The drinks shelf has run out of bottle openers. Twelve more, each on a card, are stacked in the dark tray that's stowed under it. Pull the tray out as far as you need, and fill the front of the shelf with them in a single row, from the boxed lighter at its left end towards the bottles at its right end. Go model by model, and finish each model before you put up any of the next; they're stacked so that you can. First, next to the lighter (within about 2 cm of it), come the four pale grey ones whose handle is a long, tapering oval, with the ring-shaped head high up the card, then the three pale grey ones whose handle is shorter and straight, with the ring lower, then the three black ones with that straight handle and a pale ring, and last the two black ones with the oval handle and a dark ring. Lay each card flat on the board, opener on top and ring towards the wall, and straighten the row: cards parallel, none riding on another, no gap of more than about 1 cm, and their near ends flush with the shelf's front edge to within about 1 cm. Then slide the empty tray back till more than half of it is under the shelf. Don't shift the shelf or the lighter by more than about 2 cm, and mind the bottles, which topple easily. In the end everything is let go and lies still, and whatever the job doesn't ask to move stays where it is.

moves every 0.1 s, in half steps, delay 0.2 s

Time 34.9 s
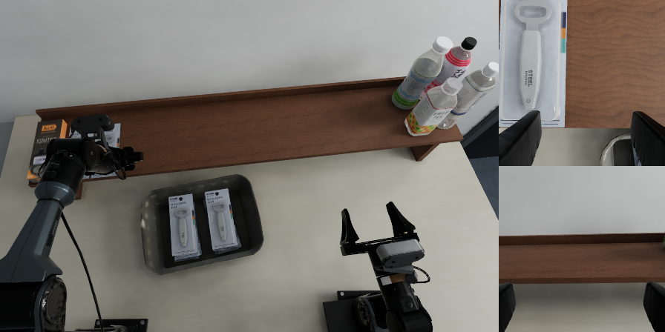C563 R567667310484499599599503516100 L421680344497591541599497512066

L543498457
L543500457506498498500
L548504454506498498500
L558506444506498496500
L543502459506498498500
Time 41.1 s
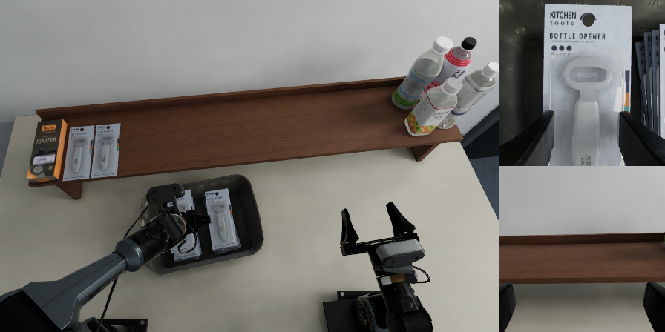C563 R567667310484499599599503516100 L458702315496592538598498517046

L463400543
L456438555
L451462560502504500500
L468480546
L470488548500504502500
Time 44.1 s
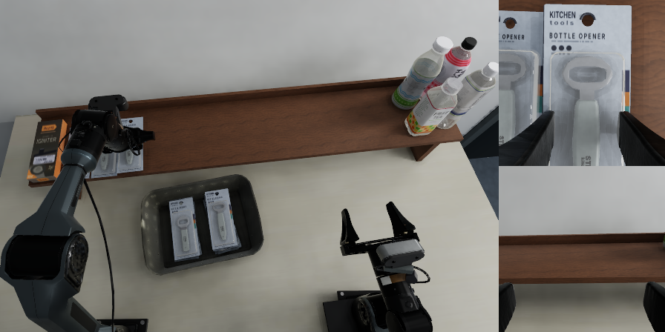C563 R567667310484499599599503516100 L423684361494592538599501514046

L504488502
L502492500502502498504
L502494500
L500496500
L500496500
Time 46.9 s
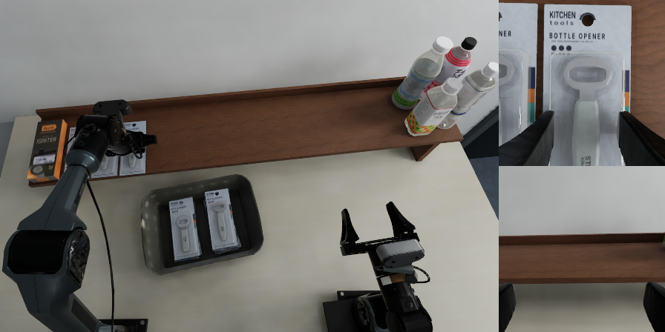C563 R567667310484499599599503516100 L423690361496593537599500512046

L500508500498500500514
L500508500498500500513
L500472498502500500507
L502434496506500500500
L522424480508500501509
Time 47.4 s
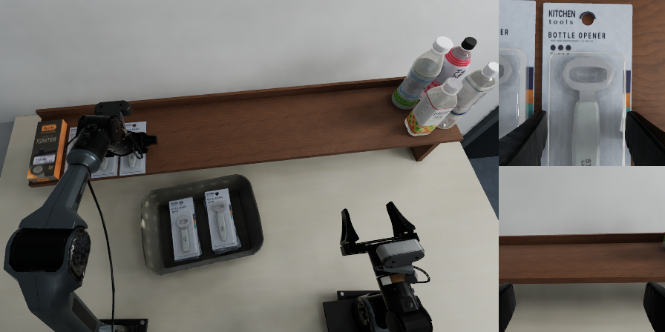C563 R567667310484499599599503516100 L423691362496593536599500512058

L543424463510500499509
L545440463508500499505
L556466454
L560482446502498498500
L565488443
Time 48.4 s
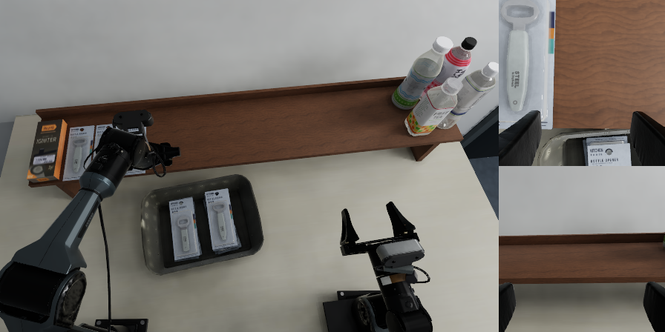C563 R567667310484499599599503516100 L443681347497592539599498513066

L566496447504496494500
L566498449504496494500
L566502449504496494500
L564504447504498496500
L564504447506498496500
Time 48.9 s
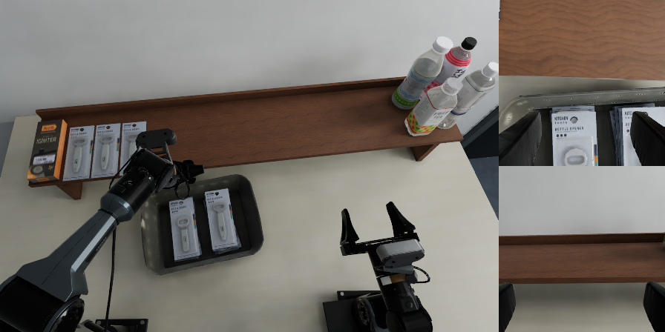C563 R567667310484499599599503516100 L457683336498592540599496514066

L564506447506496494500
L564506449506496494500
L562506451504496494500
L556504454504498496500
L547504459502498496500
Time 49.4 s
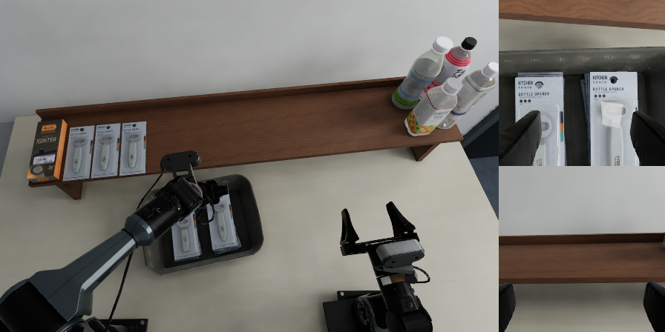C563 R567667310484499599599503516100 L471686325499591541599494516066

L537506467
L524506476
L518506479
L513506481
L512506481500498502500
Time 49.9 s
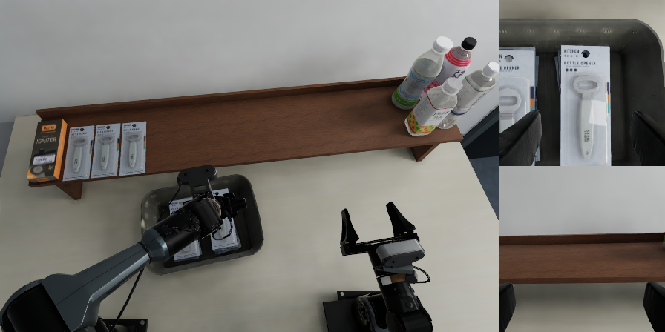C563 R567667310484499599599503516100 L480688318502591542598491516066

L509504483
L507504485
L505502484
L507502487502498502500
L503500488
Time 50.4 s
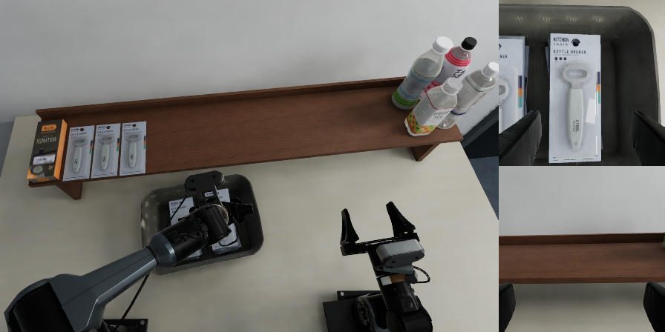C563 R567667310484499599599503516100 L484689316502591542598490516066

L499500492
L494498496
L492498495
L492500495
L494500496
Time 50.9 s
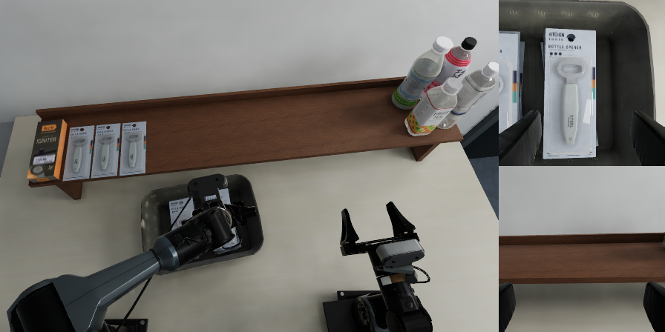C563 R567667310484499599599503516100 L486689315502591542598490517066

L494498498
L496498498
hold
hold
hold
L497526510498498502500
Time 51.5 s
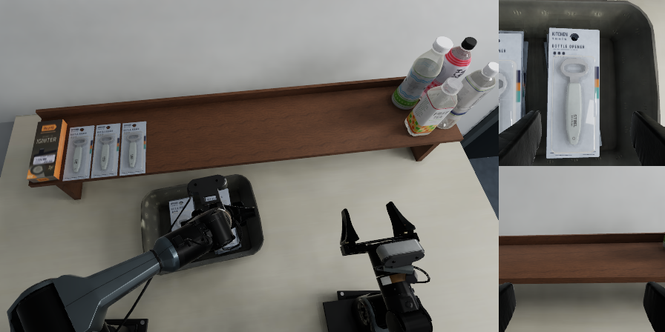C563 R567667310484499599599503516100 L485689314501591542598491517066

L494554522496498504500
L492548519496498504500
L496560524496500504500
L498568526494500506500
L500554520
L501554512496500504500
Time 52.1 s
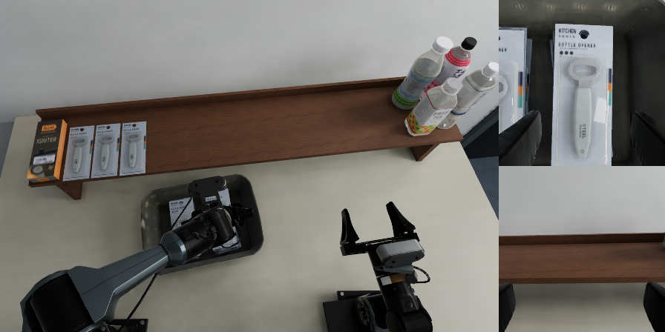C563 R567667310484499599599503516100 L483698316497592539598495518066

L501552508496500504500
L503552508
L502546506496500502500
L504530506
L504516506
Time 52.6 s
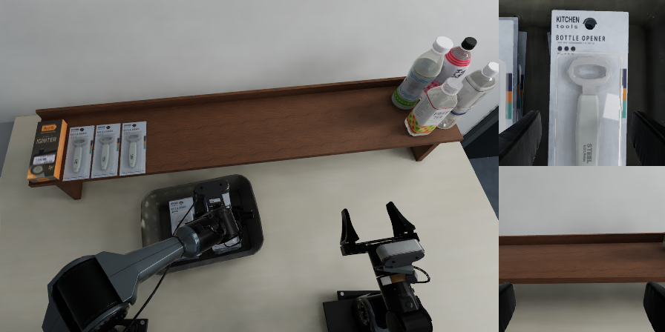C563 R567667310484499599599503516100 L483708318493593536598500518066

L502508506
L502504506
L502506506
L502504504
L502502502
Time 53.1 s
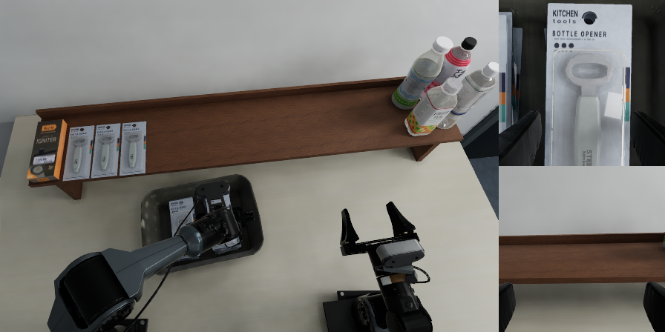C563 R567667310484499599599503516100 L483711318493593535598501518066

hold
hold
hold
L500502500500500500473
L500502500500500500473
L500474500502498498485
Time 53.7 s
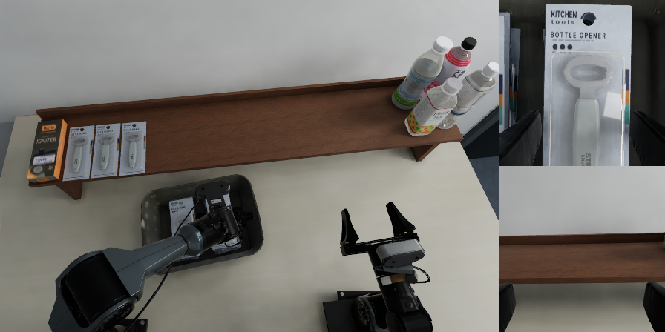C563 R567667310484499599599503516100 L483711318493593535598500518060

L498446498504498496494
L498408498504498494494
L500376498505498492494
L492362505504500494504
L483362511
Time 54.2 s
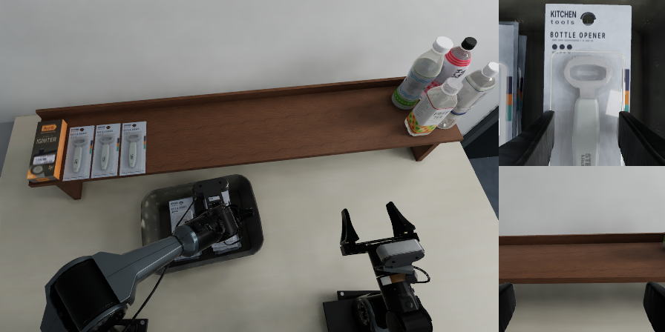C563 R567667310484499599599503516100 L483704319495593537598498519046

L464394525500502498500
L451426538
L446450546500504500500
L448466552
L448476556502506500500
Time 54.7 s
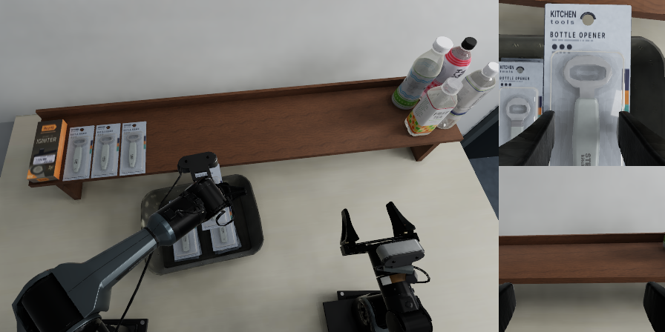C563 R567667310484499599599503516100 L477683325496592538598496520046

L449484560502506500500
L449492564502508500500
L451496566502508498500
L451496566502508498500
L453494567502506498500
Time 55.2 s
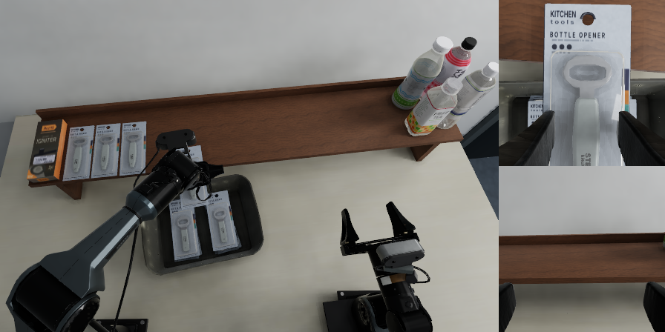C563 R567667310484499599599503516100 L465681337495592538598498518046

L453494567504506498500
L453494567504506498500
L453494563502506500500
L458492557502506500500
L466492548
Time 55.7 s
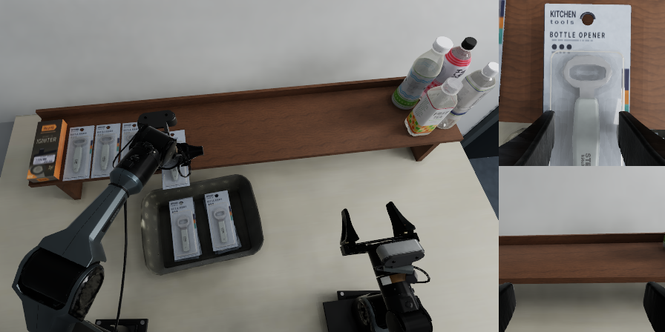C563 R567667310484499599599503516100 L453682350495592538599499516046

L473492536
L480492527
L487492519
L491492515500504498500
L493492513
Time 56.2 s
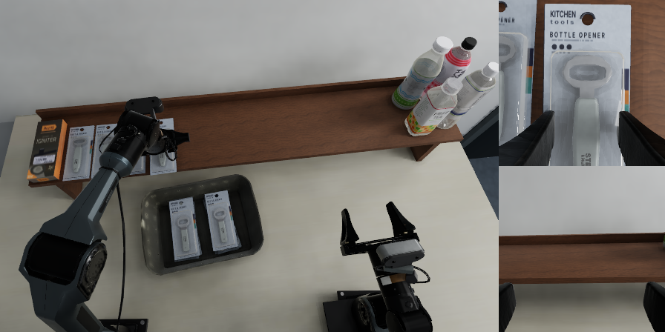C563 R567667310484499599599503516100 L444683359495592539599500515046

L493492513
L493492513
L493492513
L495490512500504500500
L500490506
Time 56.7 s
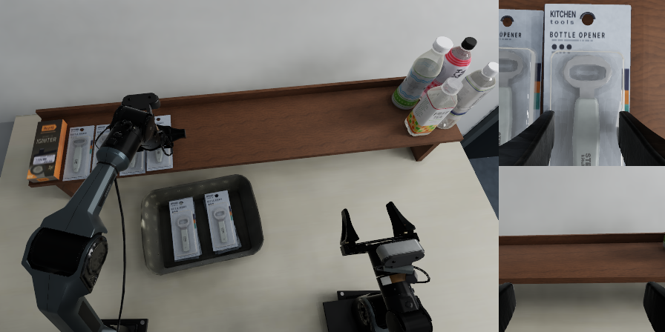C563 R567667310484499599599503516100 L442683362495592539599500514046

L504490502
L506490500
L506490500
L504488500
L504490500
L504490500
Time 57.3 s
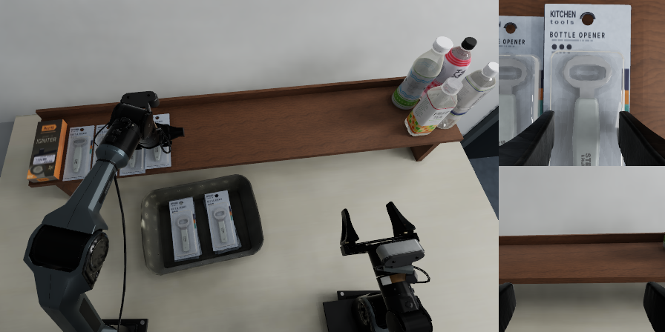C563 R567667310484499599599503516100 L441683363495592538599500513046

L504494500
L502496500
hold
hold
L500516500
